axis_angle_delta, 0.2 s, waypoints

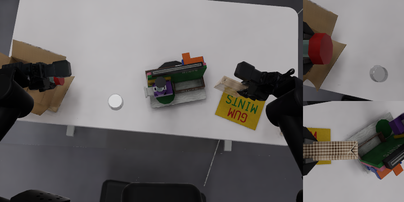R 501 -257 191, 13 35 -93, 97 -24 5, 21. L 432 407 225, 21 -12 -97, -95 -27 -17, 29. Camera 130 17 1420, 22 3 -97, 14 -99 0

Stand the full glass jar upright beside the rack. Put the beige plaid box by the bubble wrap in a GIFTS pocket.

right position: 1.1 4.1 -0.6; rotation: 0.10 -0.22 0.97 9.4; gripper: 1.4
left position: -0.9 -3.6 2.2; rotation: -0.77 -0.48 0.43 8.2; gripper: 2.2
